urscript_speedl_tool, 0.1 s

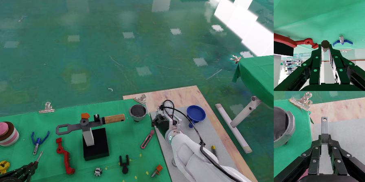R 163 706 448, -6 66 75, 100 1 7, 13. L -348 706 204, 14 64 75, -98 1 18, 14. Camera 763, 6 75 65, 100 -7 0

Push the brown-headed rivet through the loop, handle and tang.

speedl(in_tool([0.053, -0.006, 0.002, 0.11, 0.16, -0.48]), a=5) # right
rq_move(255) # right
speedl(in_tool([-0.177, -0.045, 0.003, 0.07, 0.00, -0.15]), a=5) # left
rq_move(255) # left
